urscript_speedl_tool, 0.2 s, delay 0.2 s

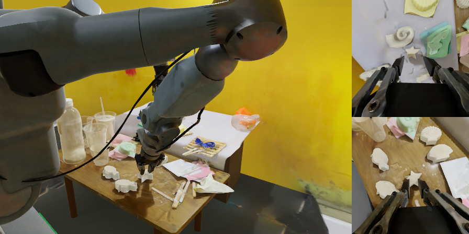R -100 516 785, -22 87 44, 90 0 43, 22. L -56 421 1202, 5 99 -9, -82 -1 -57, 50. Camera 540, 0 37 93, 100 -1 0

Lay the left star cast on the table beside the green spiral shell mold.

speedl(in_tool([0.006, 0.001, -0.006, 0.00, 0.00, 0.00]), a=5) # right
rq_move(155) # right
speedl(in_tool([0.003, 0.001, 0.000, 0.00, 0.00, 0.00]), a=5) # left
rq_move(128) # left
